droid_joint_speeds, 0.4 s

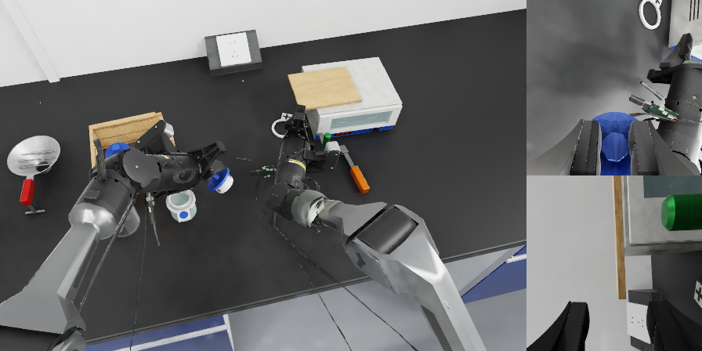R joints 26 142 -93 61 -60 52, 597 -185 104, 92 -39 -2, -2 1 -100, 35. L joints -21 116 -96 -35 42 -11, 464 31 157, 41 -56 -72, 2 -78 62, 16. Camera 18 34 778, 55 -13 -82, -23 -97 0

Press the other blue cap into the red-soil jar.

[0.00, 0.02, -0.02, 0.00, -0.01, 0.00, 0.65, -0.24, -0.32, 0.67, 1.69, -0.45, -0.88, 1.00]
